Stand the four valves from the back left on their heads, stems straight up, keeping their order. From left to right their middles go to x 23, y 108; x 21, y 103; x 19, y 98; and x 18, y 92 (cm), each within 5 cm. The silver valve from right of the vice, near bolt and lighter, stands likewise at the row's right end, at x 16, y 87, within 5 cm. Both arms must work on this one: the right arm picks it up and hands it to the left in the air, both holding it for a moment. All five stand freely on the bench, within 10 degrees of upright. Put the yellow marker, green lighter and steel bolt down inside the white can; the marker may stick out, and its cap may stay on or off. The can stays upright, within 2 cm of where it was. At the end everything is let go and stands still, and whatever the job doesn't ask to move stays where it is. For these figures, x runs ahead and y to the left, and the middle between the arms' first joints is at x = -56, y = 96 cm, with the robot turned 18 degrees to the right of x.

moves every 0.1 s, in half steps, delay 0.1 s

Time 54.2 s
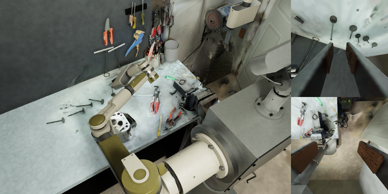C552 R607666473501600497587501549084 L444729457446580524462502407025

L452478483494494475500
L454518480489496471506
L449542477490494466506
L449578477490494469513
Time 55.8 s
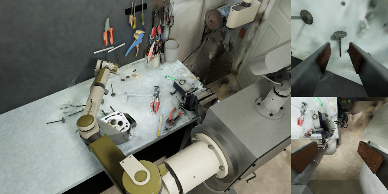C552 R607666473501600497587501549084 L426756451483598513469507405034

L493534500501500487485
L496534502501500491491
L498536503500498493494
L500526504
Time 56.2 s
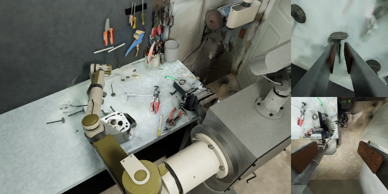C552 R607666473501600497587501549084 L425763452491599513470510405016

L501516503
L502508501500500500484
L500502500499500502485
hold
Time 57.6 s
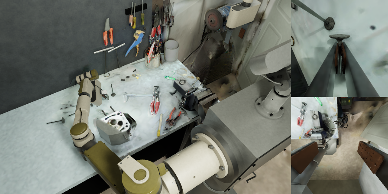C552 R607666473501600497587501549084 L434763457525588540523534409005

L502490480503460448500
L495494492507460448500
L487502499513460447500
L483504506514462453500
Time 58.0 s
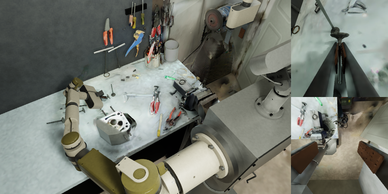C552 R607666473501600497587501549084 L434762455545570556561522424006

L482504510514466460500
L490484506503490499500
L495468497487512539500
L501468498483522553500
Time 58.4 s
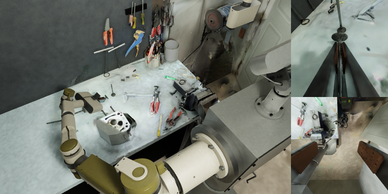C552 R607666473501600497587501549084 L432761455541569560568520430005

L501488498482524559500
L506492501481524561500
L503496502479526567500
L510494506479528567500
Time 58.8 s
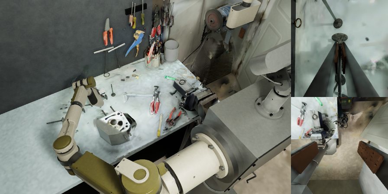C552 R607666473501600497587501549084 L431759454511590541540534415005

L509494505478528568500
L513494505478526566500
L513496505479526564500
L516498505479526564500
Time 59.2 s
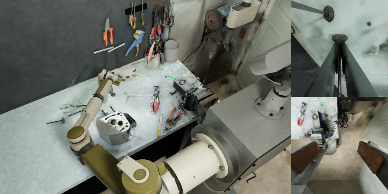C552 R607666473501600497587501549084 L432757455470591527504530405005

L516498505478528566500
L518498506476528565500
L516498505479526564500
L517512503486518543500
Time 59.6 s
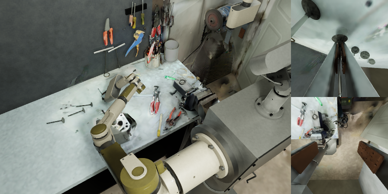C552 R607666473501600497587501549084 L432755456432570523475507404005

L513528501491510523500
L507528500496504511500
L503526499
L502514501
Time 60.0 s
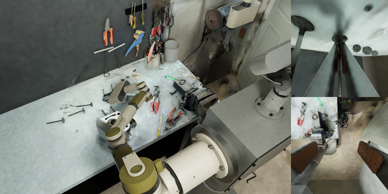C552 R607666473501600497587501549084 L434761456426563523470500404005

hold
hold
hold
L500500500500500500514
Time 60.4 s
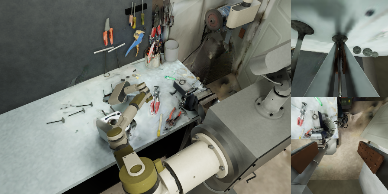C552 R607666473501600497587501549084 L434761456426563523470500404005

L500500500500500500509
hold
hold
hold
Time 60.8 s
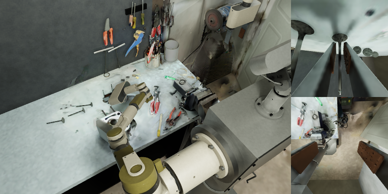C552 R607666473501600497587501549084 L434761456426563523470500404014

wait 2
L527474490500500500508
L552448482498500499508
L546444490501498491506
L526446495504496486500
L497428494504494481500
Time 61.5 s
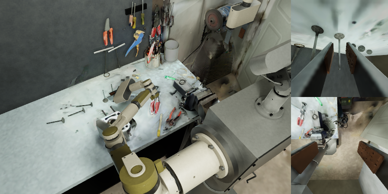C552 R607666473501600497587501549084 L444751452429567522472502404026

L475412492503492476500
L455396490504490470500
L439384485506488466500
L424414479507486460500
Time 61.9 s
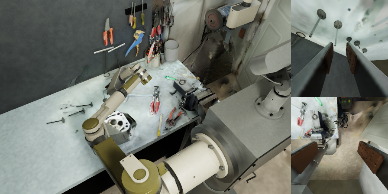C552 R607666473501600497587501549084 L436731449445581519481509402026

L418446477507484453500
L431472480505486464500
L446494485504488474500
L444530481503488467507
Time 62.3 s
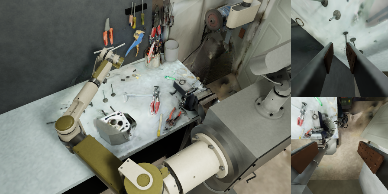C552 R607666473501600497587501549084 L424725446469593518494517402026

L434558478506486459507
L437586477505486464512
L444610481504488470510
L465600489500492481505
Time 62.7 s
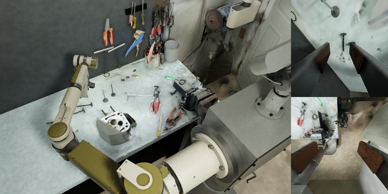C552 R607666473501600497587501549084 L410741442494598521508521403043

L482578499499494490500
L497548505
L502524504
L501510503
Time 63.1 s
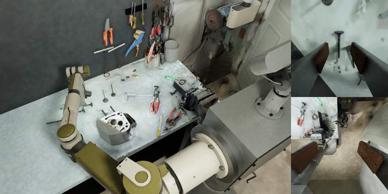C552 R607666473501600497587501549084 L408753442498598520512520403045

hold
hold
hold
hold
L502506501500502500484
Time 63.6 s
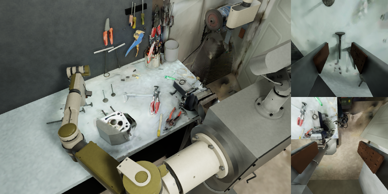C552 R607666473501600497587501549084 L408753442498598520511520403045

L502512501500502500484
L503522502500502500481
L504528505500502500484
L502540508500502500494
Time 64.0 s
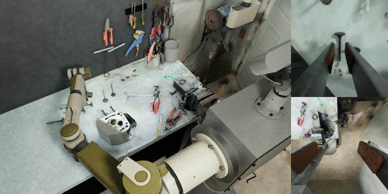C552 R607666473501600497587501549084 L408757443498598520510520403017

L501552510
L502540508
L504522505
L503510502500498500485
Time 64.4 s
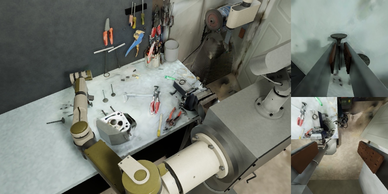C552 R607666473501600497587501549084 L408765445498598520509520403015

L500504500500500500485
hold
hold
hold
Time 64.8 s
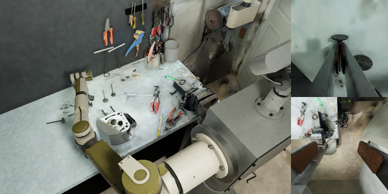C552 R607666473501600497587501549084 L408766445498598521509521403005

hold
L508496507513496489507
L513490513526492476500
L534492501527492470500
L554494495525492469500
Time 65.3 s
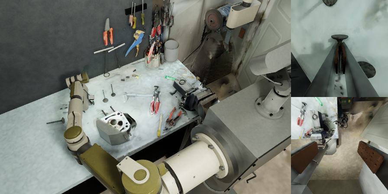C552 R607666473501600497587501549084 L413764448511593536517534407005

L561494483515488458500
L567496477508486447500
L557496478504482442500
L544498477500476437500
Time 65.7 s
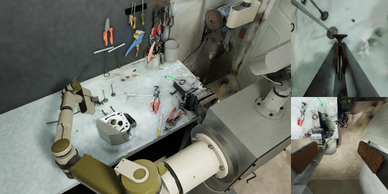C552 R607666473501600497587501549084 L429763444541579546539531413006

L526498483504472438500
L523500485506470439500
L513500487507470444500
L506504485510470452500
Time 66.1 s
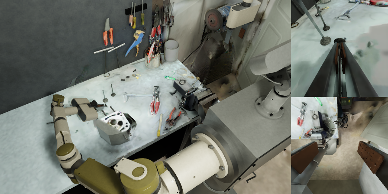C552 R607666473501600497587501549084 L434762440560552560566509426005

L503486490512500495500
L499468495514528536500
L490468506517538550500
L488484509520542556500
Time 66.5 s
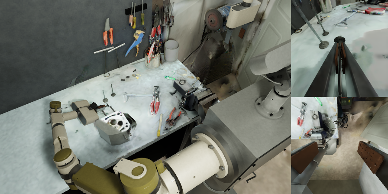C552 R607666473501600497587501549084 L434759438561555557554525419005

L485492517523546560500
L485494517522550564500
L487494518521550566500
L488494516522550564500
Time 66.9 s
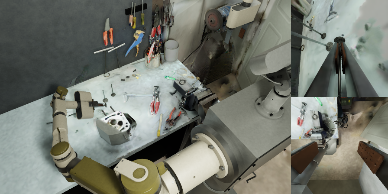C552 R607666473501600497587501549084 L432759441549573547502553415005

L484494516524550565500
L485494517522550564500
L488496516521552566500
L486496515521550566500
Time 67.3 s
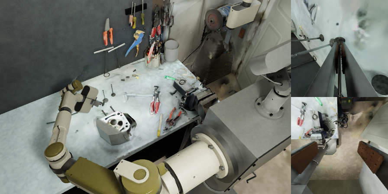C552 R607666473501600497587501549084 L428758445526585546443552437005

L486496515524550565500
L487494518524552565500
L485498514521548563500
L487498513521548563500
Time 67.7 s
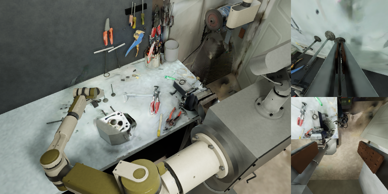C552 R607666473501600497587501549084 L423756450503582557406521474005

L491512507512532542500
L495524501507516523500
L499526502504508509500
L501526498
